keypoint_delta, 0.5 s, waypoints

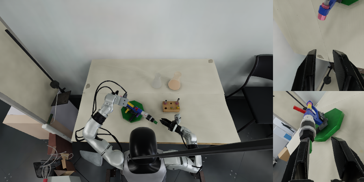R 148 948 360, -82 9 57, 45 71 54, 29. L -159 800 456, -7 85 52, -32 48 -82, 23. Camera 1053, -2 85 53, 100 3 0

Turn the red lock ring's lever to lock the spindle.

R459456532497544492519518512 L492497500502503498505498505
